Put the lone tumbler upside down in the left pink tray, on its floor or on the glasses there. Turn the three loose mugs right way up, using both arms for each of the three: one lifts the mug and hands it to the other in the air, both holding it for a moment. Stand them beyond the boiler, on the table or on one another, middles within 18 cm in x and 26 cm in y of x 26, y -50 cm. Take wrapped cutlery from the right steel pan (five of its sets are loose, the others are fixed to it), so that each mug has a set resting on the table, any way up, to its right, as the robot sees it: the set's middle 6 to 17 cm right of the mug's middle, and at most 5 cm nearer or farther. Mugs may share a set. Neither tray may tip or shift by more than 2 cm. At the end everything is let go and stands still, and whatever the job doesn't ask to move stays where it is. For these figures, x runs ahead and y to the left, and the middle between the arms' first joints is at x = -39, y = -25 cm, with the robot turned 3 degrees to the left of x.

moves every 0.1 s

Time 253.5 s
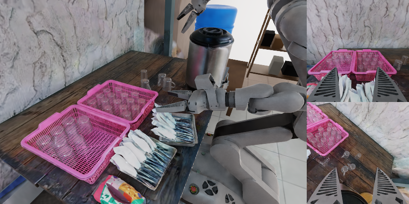C537 R535559508446581523490466594119e642498529 L505604386413531539541501591119e652556314

R495504500503497500494
R491508501506494499494
R483519500511488498488
R477526501515483497488e482491499
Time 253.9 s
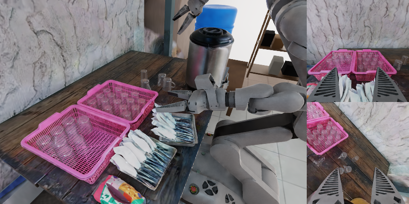C537 R529562510442577527479455587105e638498529 L505604386413531539541501591119e652556314

R474536499518479495488e476493499
R467534500521477496488
R468539498521477495488
R472542498520478494491
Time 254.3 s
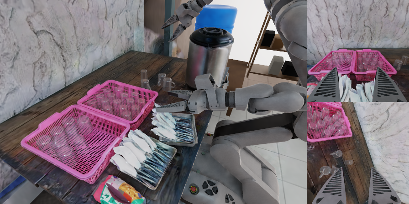C537 R514574512436570530454433558085e627497529 L505604386413531539541501591119e652556314

R474542501519478491500
R476545504519480488500e468485490
R475547511520482482500e456471479
R469540514521481480500
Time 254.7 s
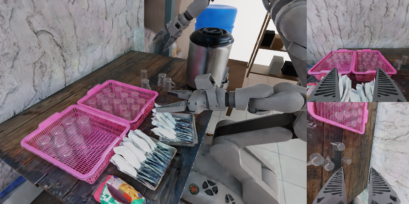C537 R503591517441574533428434522082e611493524 L505604386413531539541501591119e652556314

R470545521521483475500
R472551523522484471500
R469550523523483472500
R470552521523483471500
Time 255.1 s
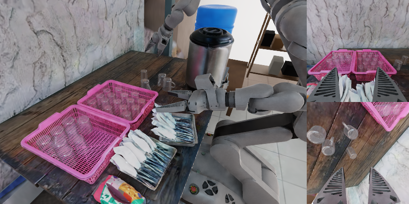C537 R492609529464581547407466487082e586491508 L505604386413531539541501591119e652556314

R472553519519485474500
R474555516516487478500
R483552514511491485500
R488548509507494490500
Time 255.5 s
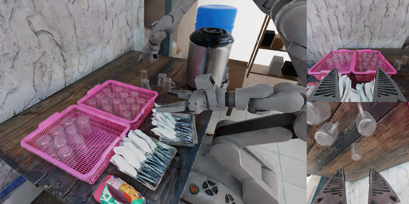C537 R482628538477578559405496469082e569509495 L505604386413531539541501591119e652556314

R495535507503497494500
R498526503
R501513503
R501505501
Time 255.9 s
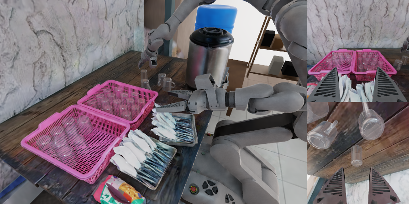C537 R481636539479578560406500467082e566519494 L505604386413531539541501591119e652556314

hold
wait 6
R499505503
R498509505
R497517508
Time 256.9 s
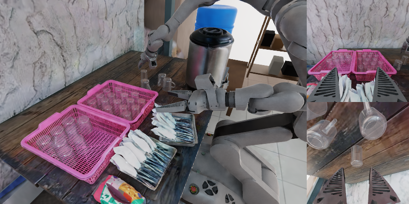C537 R480638541479577560406500467082e566522495 L505604386413531539541501591119e652556314

R496523511
R496529513e504538506
R496532514e506544504
R501530513
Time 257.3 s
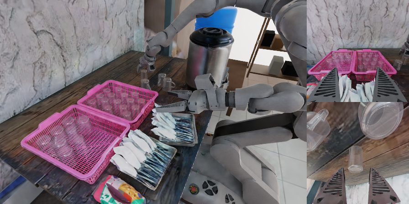C537 R477648547479577560406500466082e567535496 L505604386413531539541501591119e652556314

R501524508
R500515504500500500494
R501510501500500500494
R500504500500500500488
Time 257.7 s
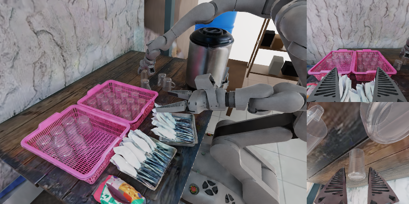C537 R478653549479577560406500467073e568542495 L505604386413531539541501591119e652556314

R499501500500500500488
R500500500500500500488
R501501500500500500488
R500500500500500500488
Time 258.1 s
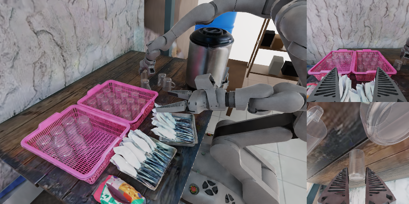C537 R478654548479577560406500466057e568543495 L505604386413531539541501591119e652556314

R500499501500500500488
R500499501500500500494
R500495501500500500494
R500489501500500500494
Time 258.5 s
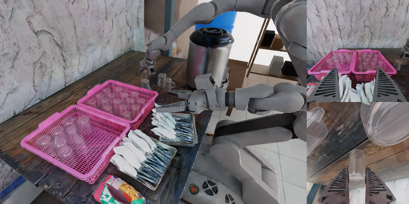C537 R478653548479578560406501466056e568541495 L505604386413531539541501591119e652556314

R499477502500501501504
R498468502
R498459502
R497454501
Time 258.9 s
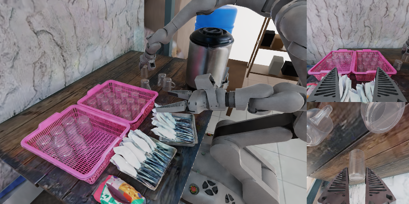C537 R478642548479577560406501466056e568529497 L505604386413531539541501591119e652556314

R499454497
R501457493e506465507 Le497499494
R506467482e505468504 Le497499494
R511475477
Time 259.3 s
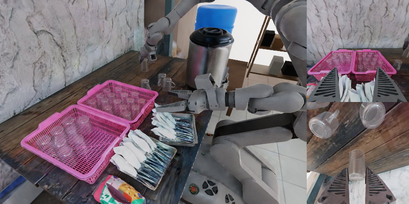C537 R481628543479577560406501467056e569516499 L505604386413531539541501591119e651556313

R516485463
R519490456
R521494451
R521495452
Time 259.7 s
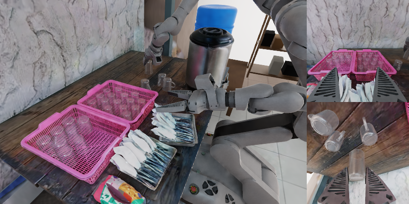C537 R489625525479578560406500467056e569507495 L505604386413531539541501591119e651556313

R521496451
R522496452
R522496452
R522497453e493492475
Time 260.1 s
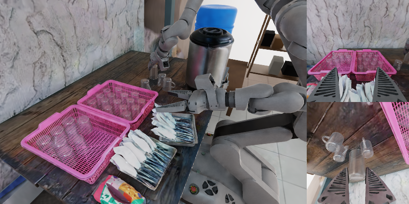C537 R498625506480578560405500467056e566504487 L505604386413531539541501591119e651556313

R520503459e492499477
R515507464
R511519475
R508528483 Le497499495
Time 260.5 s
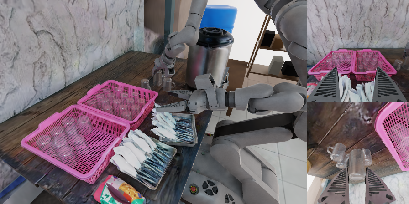C537 R503629494479577560406500467056e563508480 L505604386413531539541501591119e651556313

R505535490 Le497499494
R503539496
R502539499
R502537498e498537502
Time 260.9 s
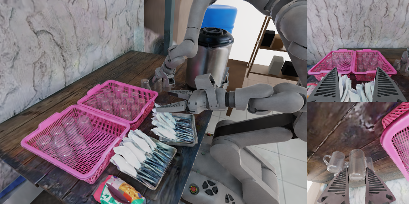C537 R504644492478577560406500466056e561519479 L505604386413531539541501591119e650556312

R502530497e499532503
R505525499
R502515501
R501509500
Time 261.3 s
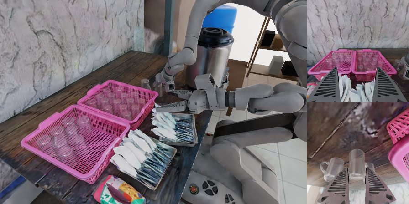C537 R505652492479577560406500467056e561528479 L505604386413531539541501591119e650556311

R499504499500500500527 L499502508499503500500
R499502499500500500527 L499504515498507499500
R500494499500499500517e502500507 L499507532496514498494
R501488499e502495509 L497507545494519497494
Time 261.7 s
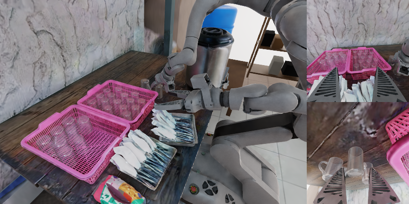C537 R504651492478577560406500466081e561527481 L505608393420536548553504585115e641563307

R503476502 L495508558493525497488e429549475
R499464504 L494508566492529497488e405553477
R498456515499497500500 L493509568491530498488
R500454524498493499500 L491508567491529499488
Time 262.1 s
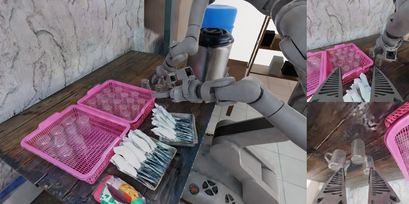C537 R505638495477578558407501462081e565515487 L504614419447547571582507557095e605580301

R499455537497489498500 L491508566491529499488
R500457548496486498500 L489507563490529499490
R501459553495485498500 L486506560490528499495
R501459554494485497500e558443535 L481504558491527500500
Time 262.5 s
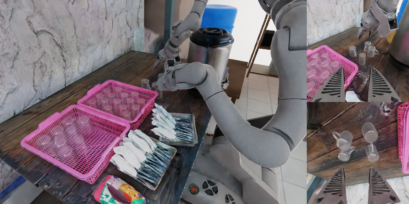C537 R506623515470582548417503444081e581493503 L506621446484559579599506516082e558580310

R501460552494485497500e560452528 L479502556492526500500
R498458550495484499500 L477498557492525500500
R498465543495487499500 L475501554494522502500
R499470535496490499500 L477504554496520502500
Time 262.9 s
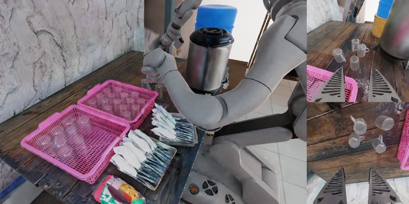C537 R507610535464586536431502427081e601480513 L503629467514568572598501480082e527569332

R498479523498494500500e528504518 L485509545497514501500
R499487514498497500500e521512519 L491512536498509501500
R500495505 L497508520499505501500
L498499508
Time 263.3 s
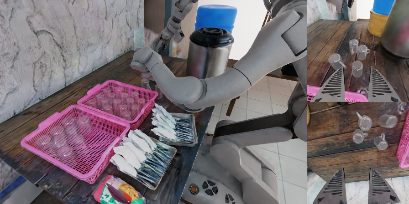C537 R507606540463587532435501424081e608482518 L500633478522570568595501469082e519565348

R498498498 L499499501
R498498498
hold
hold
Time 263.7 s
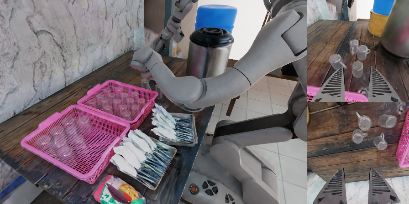C537 R507606540463587532435500424081e609482518 L500633478522570568595501469082e519565349

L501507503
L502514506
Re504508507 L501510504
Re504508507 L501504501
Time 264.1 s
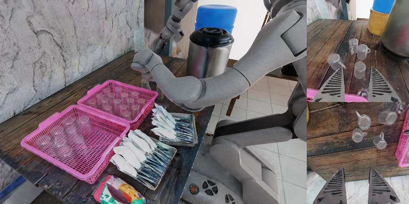C537 R506605540463587532435500424081e609483518 L501636480522570568595501468082e519566350

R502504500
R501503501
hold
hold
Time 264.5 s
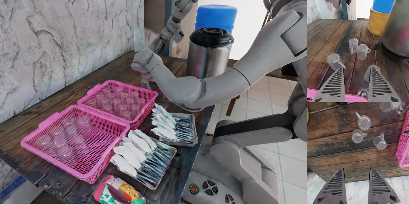C537 R506606540463587532435500424081e609484519 L501636480522570568595501468082e519566350

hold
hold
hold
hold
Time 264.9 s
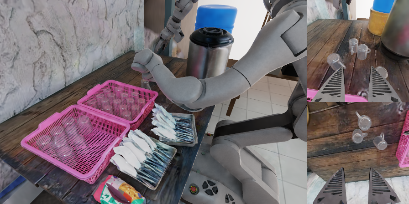C537 R506606540463587532435500424081e609484519 L501636480522570568595501468082e519566350

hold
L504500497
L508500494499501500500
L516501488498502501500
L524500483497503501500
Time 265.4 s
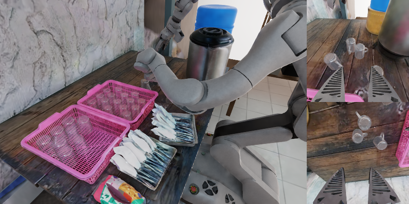C537 R506606540463587532435500424081e609484519 L505636477522572566594502467082e520566347

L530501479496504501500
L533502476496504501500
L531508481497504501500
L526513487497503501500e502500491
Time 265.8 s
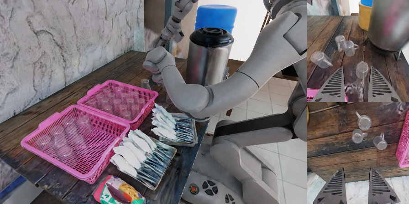C537 R506606540463587532435500424081e609484519 L517638470524575562592502462082e522567341

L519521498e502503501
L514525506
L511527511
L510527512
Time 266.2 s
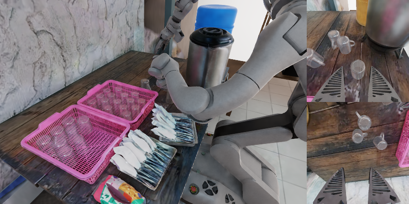C537 R506606540463587532435500424081e609484519 L522648471524576560592502461082e523570343

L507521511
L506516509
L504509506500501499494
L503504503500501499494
